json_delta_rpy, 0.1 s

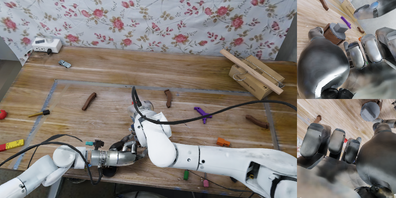R 481 45 116, 0 25 -97, -100 -6 -1, 38, tips 29 -135 246, 28 -185 247, 29 -143 144, 51 -138 138, 63 -148 117. L 461 31 48, 90 -43 -9, -43 -90 0, 64, tips -51 134 232, -50 211 231, -14 157 133, 6 159 130, 23 168 117. Camera 36 -36 891, 60 4 -80, 6 -100 0

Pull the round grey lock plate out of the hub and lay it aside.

{"right": {"grip": 0.38}, "left": {"position": {"x": 2.5, "y": -1.8, "z": -0.4}, "grip": 0.64}}
